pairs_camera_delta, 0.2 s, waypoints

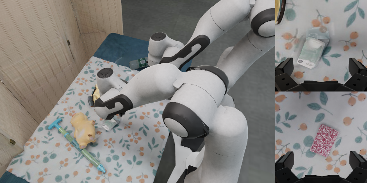R 97 -61 1190, 0 60 80, 16 79 -59, 85. L -134 117 1089, 0 59 80, 95 26 -19, 85. Camera 1068, 0 -60 -80

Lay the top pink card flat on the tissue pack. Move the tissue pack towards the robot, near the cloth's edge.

R: position x=-5 y=+21 z=+20 rotation rx=-0.6 ry=+5.4 rz=+6.7 | L: position x=-13 y=-5 z=+30 rotation rx=-0.1 ry=-0.6 rz=-0.1
